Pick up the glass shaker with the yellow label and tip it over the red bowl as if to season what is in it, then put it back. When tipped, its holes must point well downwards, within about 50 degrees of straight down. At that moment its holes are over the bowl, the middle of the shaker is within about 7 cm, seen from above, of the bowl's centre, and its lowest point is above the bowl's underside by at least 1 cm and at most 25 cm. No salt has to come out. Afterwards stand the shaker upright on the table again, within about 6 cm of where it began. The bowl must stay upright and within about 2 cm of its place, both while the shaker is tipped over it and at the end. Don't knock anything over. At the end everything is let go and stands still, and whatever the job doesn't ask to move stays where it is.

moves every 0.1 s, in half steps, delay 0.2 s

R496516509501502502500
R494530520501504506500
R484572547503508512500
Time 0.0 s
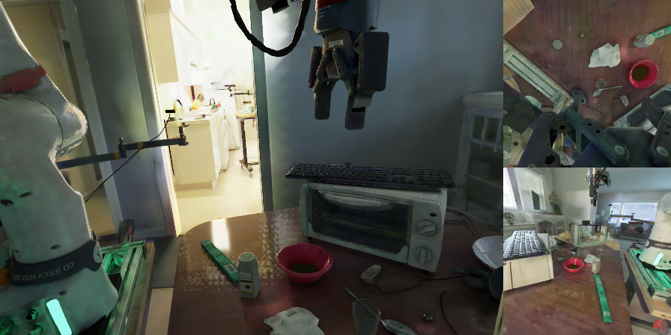C515 R526515343492600503482496598088e413425349

R479606573504512519500
R475636594506516525500
R472652601506518529500
R472658601504520533500
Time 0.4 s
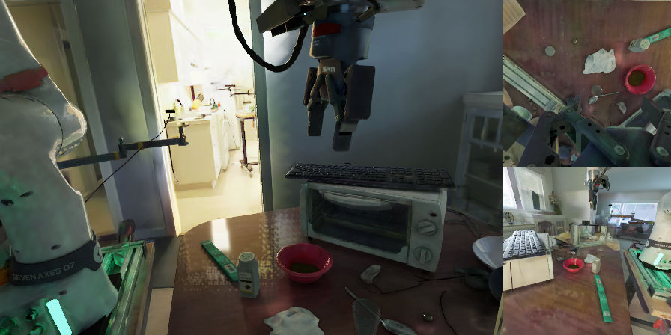C515 R522525349485599505485493599088e417425350

R470658598504522533500
R470656598503524536500
R469656596501524537500
R467656592500524542500
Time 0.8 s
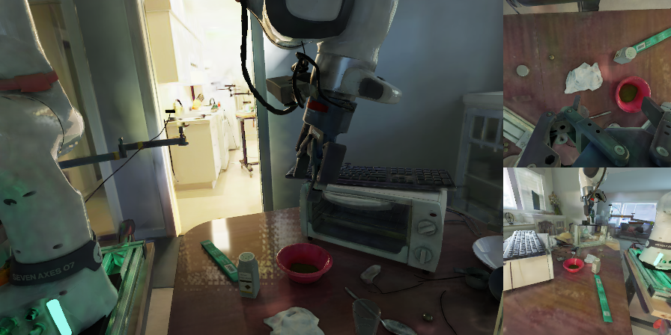C515 R516548364469594510495488599088e431428354

R469656591497526546500
R471654588496528551500
R470652586496528559500
R471632569495526561500
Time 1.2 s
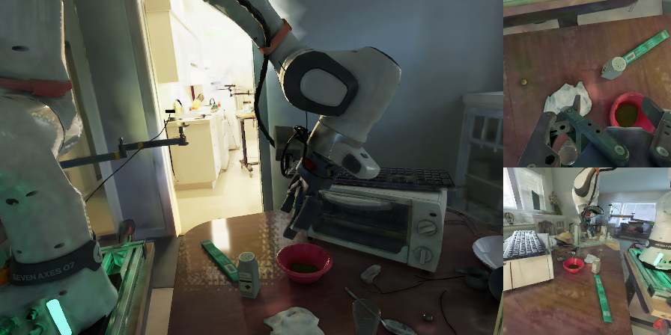C515 R508571378451586515509488599088e450436360

R476614557494524560500
R488578538494518548500
R498550527496514535500
R509520518497510523500
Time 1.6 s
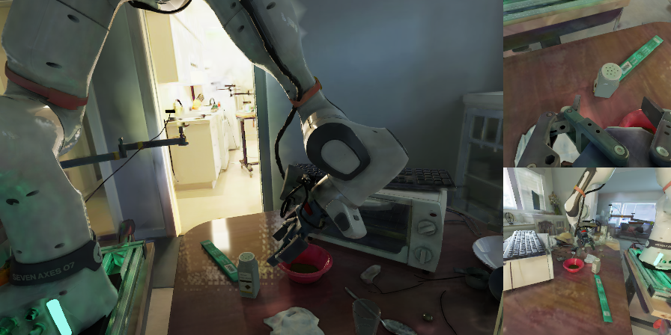C515 R500591387430569520523495597088e469452365

R513500513498508513500
R514488512500506507500
R512484512499506505500
R509486511499506505500
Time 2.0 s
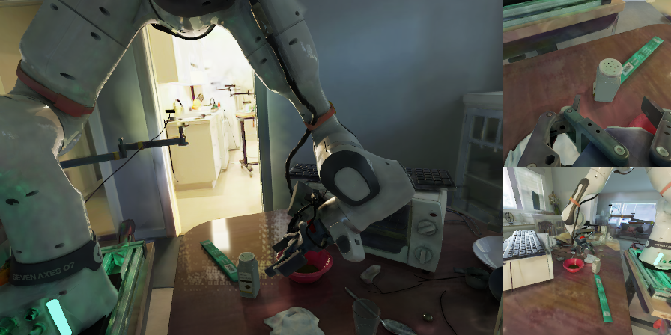C515 R499597389424562521526499597088e477461367

R506490510500506504500
R504494507
R502498503
hold
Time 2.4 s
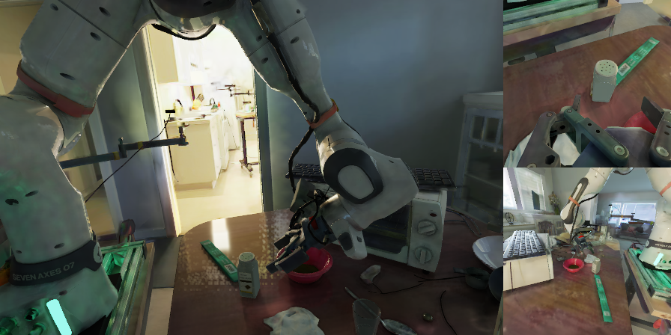C515 R501596390424561522528500596088e477461366

hold
hold
hold
hold
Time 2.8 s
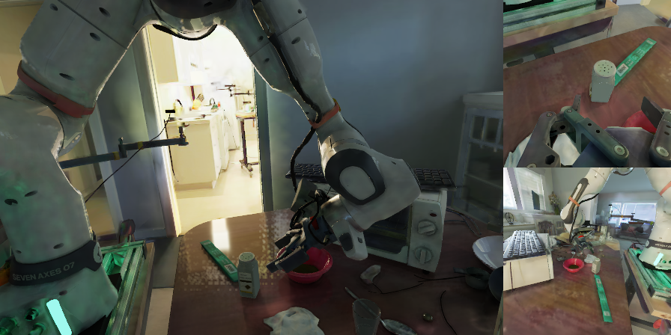C515 R501595390423560523529500596088e477462366

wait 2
R487510501
R473522502
R448544506
R425564511
R421566513
R426560510
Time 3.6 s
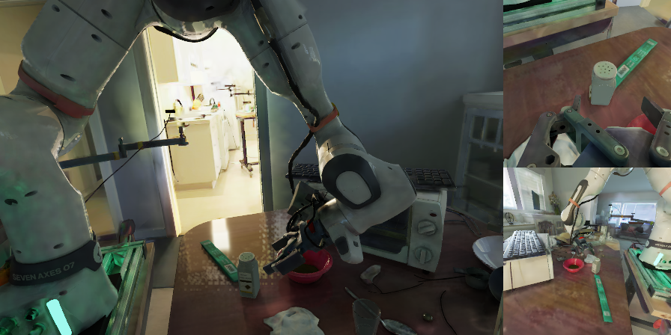C515 R498598391423559524529500596088e478463366

R443544506500496496500
R457532503500496493500
R472520500502496492500
R480514498503496493500
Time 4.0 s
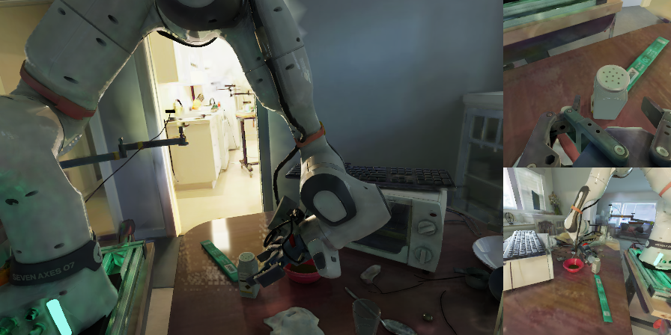C515 R489606393422558523530502595088e479465368

R486508497503496493500
R490506495503496493500
R491506496503496493460
R491506496503496493460
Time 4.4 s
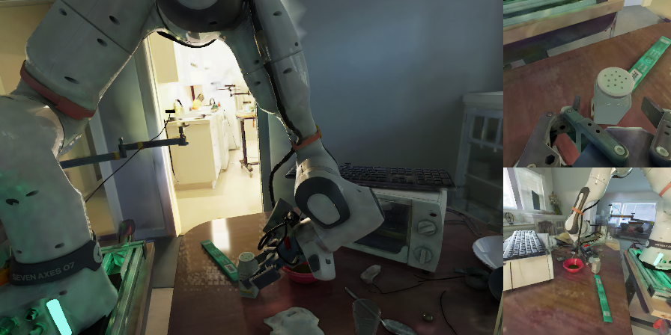C515 R486608394422558523530502595088e479465368

R491506496503496493460
R491504496501498495460
R493500497500498496460
R498496497501500497460
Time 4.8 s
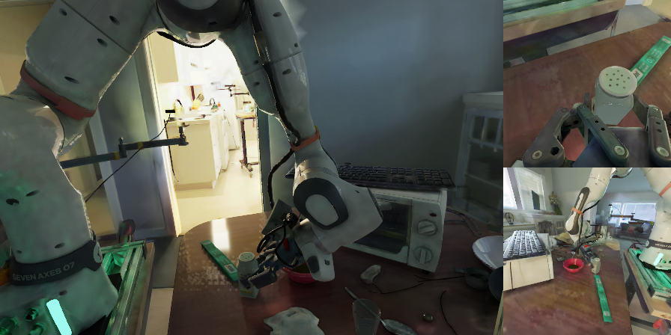C515 R485609394422559523529500596058e479465369

R500492496499500498460
R502492496499500498460
R501494497500500500460
R501494497
